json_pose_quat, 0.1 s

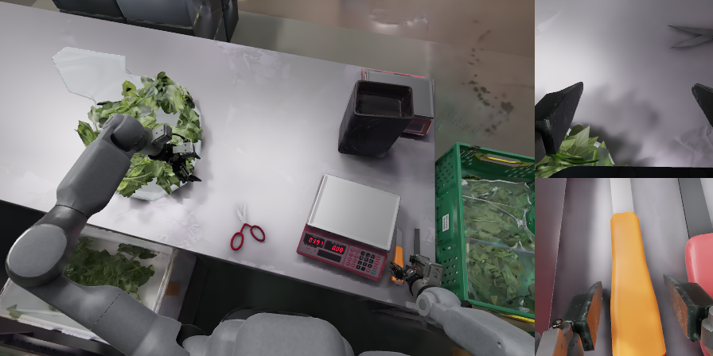R 328 -410 16, 50 -4 -87, -10 -99 -1, 54. L 539 328 181, 14 -48 -86, -96 -27 -1, 88. Camera 103 37 1076, 43 5 -90, 12 -99 0
{"right": {"position": [0.328, -0.410, 0.016], "rotation": [0.009, 0.964, -0.052, 0.259], "gripper": 0.054}, "left": {"position": [0.539, 0.328, 0.181], "rotation": [0.156, 0.768, -0.585, 0.210], "gripper": 0.088}}

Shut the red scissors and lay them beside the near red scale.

{"right": {"position": [0.329, -0.411, 0.019], "rotation": [0.010, 0.964, -0.051, 0.261]}, "left": {"position": [0.538, 0.328, 0.181], "rotation": [0.155, 0.768, -0.585, 0.210]}}
